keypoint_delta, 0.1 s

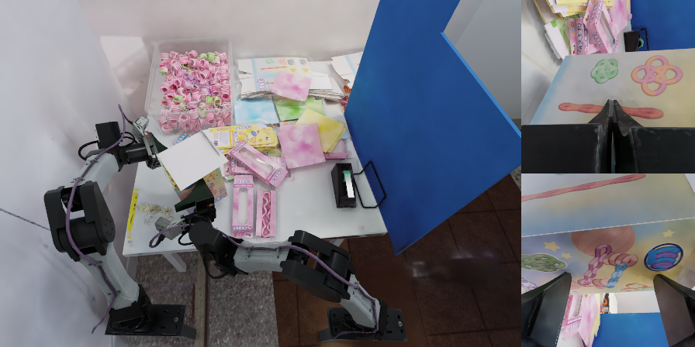R -172 744 403, -44 5 89, 11 -99 11, 87. L -264 754 540, 83 31 47, 41 -90 -14, 0. Camera 925, 0 85 53, 100 0 0

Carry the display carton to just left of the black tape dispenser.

R533463497498491507517484502 L551475495520479463525481462
